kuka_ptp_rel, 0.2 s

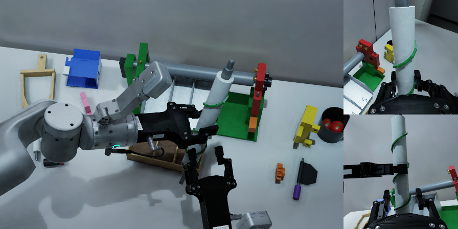R joints 5 18 -43 -104 27 -20 -23, 487 -19 215, 91 28 30, 37 -88 -31, 46. L joints -77 46 82 -92 -84 19 -20, 533 -8 257, 39 -87 -31, -87 -45 19, 32. Camera 103 -15 1043, 48 8 -87, 15 -99 0

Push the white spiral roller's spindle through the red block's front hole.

R: PTP_REL {A1 1.03, A2 -0.63, A3 0.13, A4 0.88, A5 0.36, A6 0.46, A7 0.28}
R: GRIP(45.9)
L: PTP_REL {A1 0.06, A2 0.00, A3 -0.06, A4 -0.01, A5 0.03, A6 0.05, A7 0.01}
L: GRIP(0.0)
